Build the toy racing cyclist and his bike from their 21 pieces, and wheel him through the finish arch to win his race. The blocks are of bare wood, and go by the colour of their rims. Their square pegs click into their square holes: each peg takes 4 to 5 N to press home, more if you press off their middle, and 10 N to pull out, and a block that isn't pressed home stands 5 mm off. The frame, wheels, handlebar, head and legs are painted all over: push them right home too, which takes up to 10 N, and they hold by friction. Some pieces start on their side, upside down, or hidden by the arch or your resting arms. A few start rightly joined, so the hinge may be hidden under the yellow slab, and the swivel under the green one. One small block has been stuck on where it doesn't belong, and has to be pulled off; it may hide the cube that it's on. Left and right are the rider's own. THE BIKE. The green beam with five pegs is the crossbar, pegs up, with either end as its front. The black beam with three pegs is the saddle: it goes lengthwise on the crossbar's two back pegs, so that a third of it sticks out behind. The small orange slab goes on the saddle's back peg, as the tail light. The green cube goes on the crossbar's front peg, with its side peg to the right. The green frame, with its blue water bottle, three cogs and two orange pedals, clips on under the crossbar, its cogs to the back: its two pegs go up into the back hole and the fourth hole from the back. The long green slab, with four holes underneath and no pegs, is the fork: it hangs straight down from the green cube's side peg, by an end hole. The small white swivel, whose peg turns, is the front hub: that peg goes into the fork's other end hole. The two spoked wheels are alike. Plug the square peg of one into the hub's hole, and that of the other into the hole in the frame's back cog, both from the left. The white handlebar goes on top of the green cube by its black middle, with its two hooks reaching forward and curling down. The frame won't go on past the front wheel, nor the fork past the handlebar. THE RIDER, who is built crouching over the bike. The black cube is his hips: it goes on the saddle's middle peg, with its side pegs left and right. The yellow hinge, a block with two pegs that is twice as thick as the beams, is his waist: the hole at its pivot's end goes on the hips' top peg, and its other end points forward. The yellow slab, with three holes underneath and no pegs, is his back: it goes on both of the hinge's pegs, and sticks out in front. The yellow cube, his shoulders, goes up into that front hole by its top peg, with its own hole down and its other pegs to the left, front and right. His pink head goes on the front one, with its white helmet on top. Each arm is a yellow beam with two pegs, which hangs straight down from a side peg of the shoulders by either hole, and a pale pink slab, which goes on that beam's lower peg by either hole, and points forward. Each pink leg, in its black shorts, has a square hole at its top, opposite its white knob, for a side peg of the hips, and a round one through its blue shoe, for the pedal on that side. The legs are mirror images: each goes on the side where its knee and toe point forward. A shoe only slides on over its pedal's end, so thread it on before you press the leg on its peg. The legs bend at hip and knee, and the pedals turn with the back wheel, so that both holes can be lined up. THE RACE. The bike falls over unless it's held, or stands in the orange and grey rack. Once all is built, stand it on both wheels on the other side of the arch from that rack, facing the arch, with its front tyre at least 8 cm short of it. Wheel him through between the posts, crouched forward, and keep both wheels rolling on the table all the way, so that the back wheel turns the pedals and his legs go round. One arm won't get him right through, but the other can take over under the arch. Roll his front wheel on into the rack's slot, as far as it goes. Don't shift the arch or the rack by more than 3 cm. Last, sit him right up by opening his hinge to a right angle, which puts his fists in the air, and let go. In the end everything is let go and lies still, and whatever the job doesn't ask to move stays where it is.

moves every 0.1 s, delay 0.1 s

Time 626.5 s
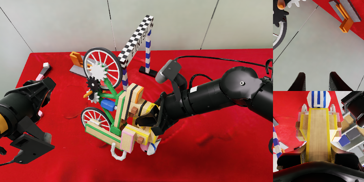C558 R501610296424565500461454420031 L445591310516550585421558481030

R555477482505514489490 L479527530482467481509
R556480488506517489490 L478528530483465480500
R551490497504520489490 L476529529484465480500
R546499504502521489490 L475529528485464480500
R537512515499522489490 L472530526486464481500
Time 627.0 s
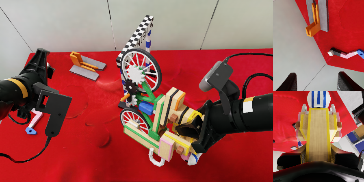C558 R523603289439578516441469425031 L438601323495567574460566437043

R531521522497522489490 L471531525487463481500
R527524525496522489490 L468534522488463481500
R524525527497521490490 L466535520488462482500
R519520525499518492490 L465536518489462482500
R516516523500515494490 L464536517490461483500
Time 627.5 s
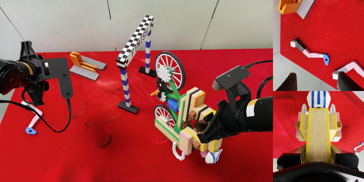C558 R537614295463590524418480447031 L425615335480582553524557422043

R509508520502510497490 L462538513491461483500
R505504517503507499490 L461539511491461483500
R501500513504505500490 L460539509492460484500
R499498512504504501490 L460539508492460485500
R498497511504503502490 L460540504493460485500
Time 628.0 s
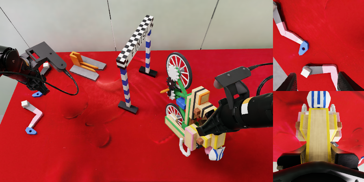C558 R540617297470592525413484453031 L411629341476591534572540443043

R497497510503503502490 L459541501493460486500
R496497510503502502490 L459542497493460486500
R496497510504502502490 L460541496494460487500
R496497510504502502490 L462540494494461488500
R496496510504502502490 L464539492494462489500
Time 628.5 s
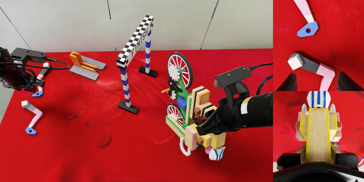C558 R541617298470592525413484454031 L392647342482598512598518498043

R496496510504503502490 L470532491495469491500
R497496510504503502490 L475527491496475492500
R497496510504502502490 L484517492497484495500
R496496509504502502490 L490511493497490497500
R496496509504502502490 L495505495498496498500
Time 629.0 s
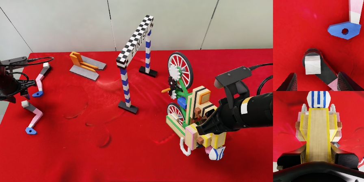C558 R541617298470592525412484454031 L383657340488599503594510532043

R496496509504502502490 L497502495
R496496509504502502490 L499501495
R496496510504502502490 L499501495
R496496510504502502490 L498501495
R496496510504502502490 L498501495
R496496509504502502490 L498501495
R496496509504502502490 L498501495
R496496509504502503490 L498501495
R496496510504502503490 L499501495
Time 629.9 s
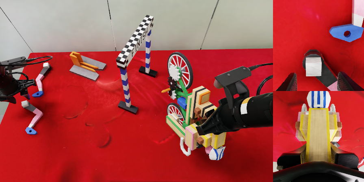C558 R541617298471592525412485454031 L382658341489599503593509535043

R496496509504502502490 L500501496
R496496509504502502490 L501501496
R496496509504502502490 L501501496
R496496509504502502490 L501501497
R496496510504502503490 L501501497
R497496510504502503490 L501501497
R496496509504502502490 L501501497
R496496509504502502490 L501501497
R496496509504502502490 L501501497
R496496509503502502490 L500501498
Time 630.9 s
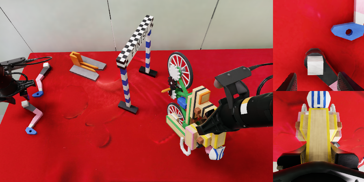C558 R541617298471592525412485454031 L382658340490599502594509534043

R496496509503502503490
R496496509504502503490
R496496509504502502490
R496496509504502502490
R496496509504502502490
R496496509504502503490 L500501499
R496496509504502503490 L500503500501499500500
R496496509503502503490 L499508500
R496496509504502502490 L498514501502498500500
R496496509504501502490 L498518502
R496496509504502502490 L498520502
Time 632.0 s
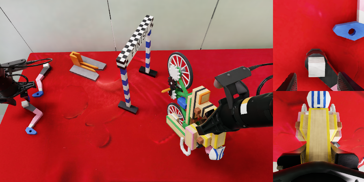C558 R541617298471592525412485454031 L382661340490599502594509534043

R496496509504502503490 L499515502
R497496509504502502490 L499510502
R496496509503502503490 L499505502
R496496509504502502490 L499502501
R496496509504501502490
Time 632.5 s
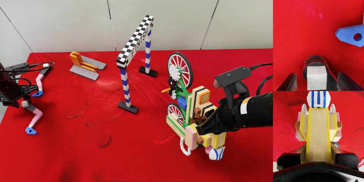C558 R541617298471592525412485454031 L382665340490599502594508534043

R496496509504502502490
R496496509504502503490
R496496509504502502490
R496496509503502503490
R497496509504502502490
R496496509504502502490
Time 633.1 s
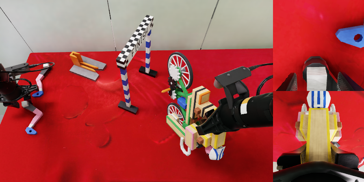C558 R541617298471592525412485454031 L382666340490599503593508535043

R496496509504502502490
R496496509503502503490
R496496509504502503490
R496496509504502502490
R496496509504502502490
R496496509504502502490
R496496509504502503490
R496496509504502503490
R496496509504502503490
R496496509504502502490
R496496509504502502490
R496495509504502502490
R496495509504502503490
R496495509504502503490
R496496509504502502490
R496496509504502502490
R497495509504502502490 L500500500500500500460
R496495509504502503490 L500500500500500500460
R496496509504502503490 L500500500500500500472
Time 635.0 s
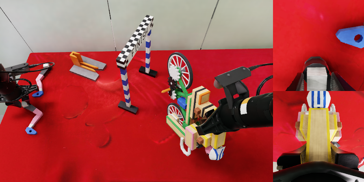C558 R541617298471592525412485454031 L382666340490599503593508535019

R496495509504502503490 L500500500500500500482
R496495509504502502490 L500500500500500500482
R496496509504502502490 L500500500500500500482
R496495509504502502490
R496495509504502503490
R496495509504502503490
R496496509504502502490
R496496509504502502490
R497495509504502502490
R497495509504502503490
R496496509504502503490
R496496509504502502490
R496495509504502502490
R497495509504502502490
R496495509504502503490
R496495509504502503490
R496495509503502503490
R496496509504502502490
R496496509504502502490
R496495509504502502490
R496495509504502503490
R496496509504502503490
R496496509504502502490
R496495509504502502490
R497495509504502502490
R496495509504502503490
R496495509504502503490
R496496509503502502490
R496495509504502502490
R496495509504502502490
R497497504502500501490 L500496500
R497499498501498500490 L500491500
R493499496503496500490 L502481498
R489498497506494500490 L504472496
R488496499508494501490 L510468492
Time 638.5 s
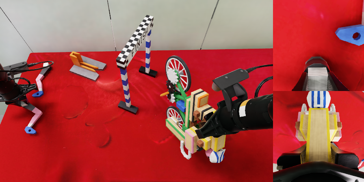C558 R540618296471593523414485451031 L382662339490599503593508536019

R487494502509495503490 L515467489
R489493506508497503490 L522470484
R491493507507499504490 L527474479
R494494508506500503490 L529476477
R495494508505501503490 L529476477
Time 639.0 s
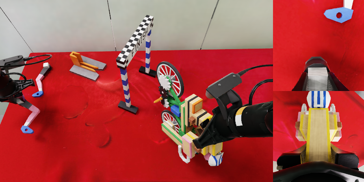C558 R537619293470592524418488443031 L389648334489599505593508536019

R496494508505502503490 L528476477
R496493508505502503490 L528477477
R496493508505502503490 L528481481500503499490
R495493508505502504490 L529486486501505499490
R495493508505502504490 L535496498504512500490
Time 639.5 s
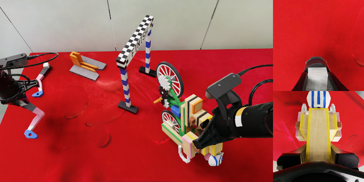C558 R537619293470592524418489443031 L399639327489599506594508534019

R495494508505502503490 L542503507508518500490
R495494509505502503490 L554508516513527500490
R495494509505501504490 L563510521518533500490
R496494509505501504490 L572508519521538500490
R495494508504501503490 L578505515523539499490
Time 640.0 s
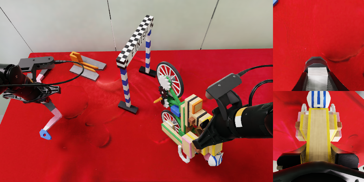C558 R537619293470592525418489443031 L418641331493597524600507504019

R495493508504502503490 L580501506525538499490
R495493508504502504490 L580498500526538499490
R495493508504502504490 L578494491527537499490
R495493508504502504490 L576490485527537499490
R495493508504502504490 L572485477528536499490
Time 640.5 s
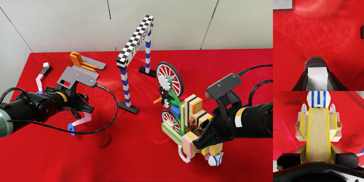C558 R537619293470592525419489443031 L450642330514583553587514454019

R495493508504502503490 L569482471529535499490
R495493508504502503490 L564477470531535501490
R495493508504502504490 L560472471531533501490
R495493508504502504490 L557467473532531502490
R495493508504502504490 L557464472533530503490
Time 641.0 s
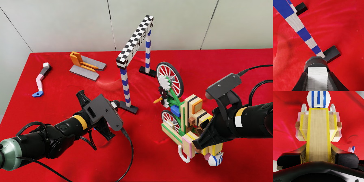C558 R537619293470592525419489443031 L478635318545559567555541427019

R495493508504502504490 L554463468535529504490
R495493508504502503490 L551462465536528503490
R495493508504502503490 L546462460536525502490
R495493508504502504490 L543462457536524500490
R495493508504502504490 L536466457534521499490
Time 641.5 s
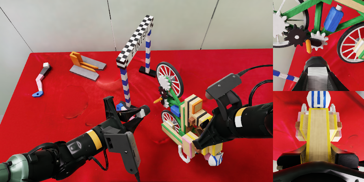C558 R537619293470592525419489443031 L502619302574526562518580443019

R495493508504502504490 L531469459531517498490
R495493508504502503490 L525477468524513499490
R495493508504502503490 L521484478518509499490
R495493508504502504490 L519492492510504499490
R495493508504502504490 L520495501506502498490
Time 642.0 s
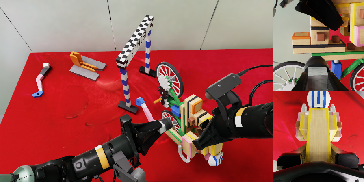C558 R537619293470592525419489443031 L511611290585508552510594468019

R495493508504502504490 L517496504503501498490
R495493508504502503490 L513497505
R495493508504502503490 L508497503
R495493508504502504490 L506497502
R495493508504502504490 L504497501
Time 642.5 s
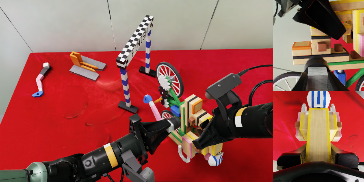C558 R537619293470592525419489443031 L515610291586506551510595471019

R495493508504502504490 L504497501
R495493508504502503490 L504497501
R495493508504502503490 L504497501
R495493508504502504490 L504497501
R495493508504502504490 L503498501
R495493508504502504490 L502499500
R495493508504502503490
